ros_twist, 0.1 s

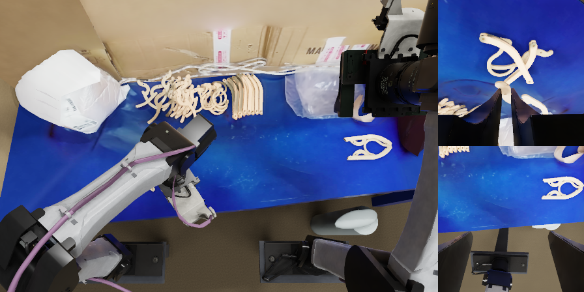R 279 -270 316, 46 2 -89, 3 -100 -1, 87. L 202 118 92, -9 14 -99, -56 81 16, 10. Camera 56 -13 811, 28 0 -96, 0 -100 0

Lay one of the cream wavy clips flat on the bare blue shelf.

right_twist: {linear: {x: 0.000, y: 0.000, z: 0.000}, angular: {x: 0.00, y: 0.00, z: 0.00}}
right_gripper: {position: 0.087}
left_twist: {linear: {x: 0.005, y: -0.030, z: 0.012}, angular: {x: -0.05, y: -0.06, z: 0.02}}
left_gripper: {position: 0.003}
